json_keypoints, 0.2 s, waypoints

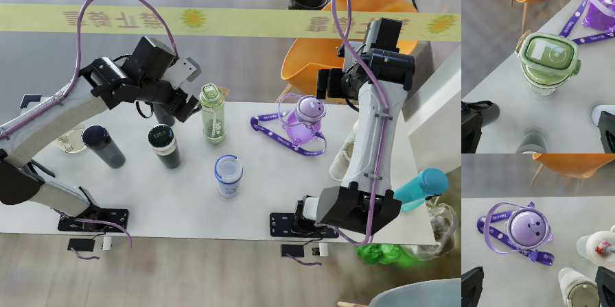R 285 -358 324, 49 0 -87, -2 -100 -1, 90. L 276 28 290, 43 -43 -79, -71 -70 -1, 90. Camera -177 -99 926, 42 1 -91, 3 -100 0
{"right": {"points": [225.4, -357.9, 428.0, 285.8, -303.5, 324.0, 283.9, -413.1, 323.4]}, "left": {"points": [223.7, 80.1, 385.5, 236.7, -10.1, 290.1, 314.5, 67.0, 290.7]}}

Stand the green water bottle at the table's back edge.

{"left": {"points": [225.3, 75.9, 383.2, 238.3, -16.8, 290.2, 317.3, 59.1, 290.2]}}
